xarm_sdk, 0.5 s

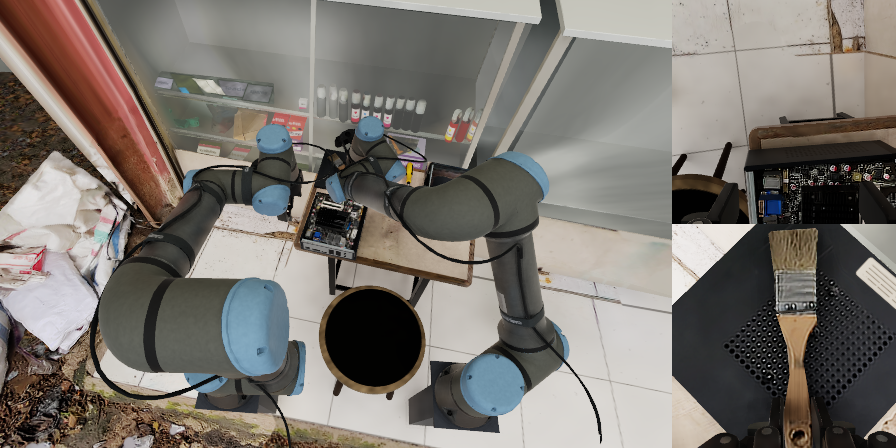R 679 22 36, 21 15 -97, 58 -81 1, 21. L 454 186 168, 10 -2 -100, 97 -22 10, 79. Camera -139 20 1076, 51 4 -86, 7 -100 0
right.set_servo_cartesian([678.9, 21.6, 35.9, 179.6, -15.1, 35.7])
right.set_gripper_position(207)
left.set_servo_cartesian([454.1, 185.6, 168.3, 174.3, -0.1, 77.4])
left.set_gripper_position(769)

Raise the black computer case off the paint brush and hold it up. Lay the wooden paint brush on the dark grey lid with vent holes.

right.set_servo_cartesian([678.0, 21.3, 31.1, 180.1, -14.7, 35.6])
right.set_gripper_position(449)
left.set_servo_cartesian([454.3, 185.5, 168.4, 174.3, -0.1, 77.4])
left.set_gripper_position(767)
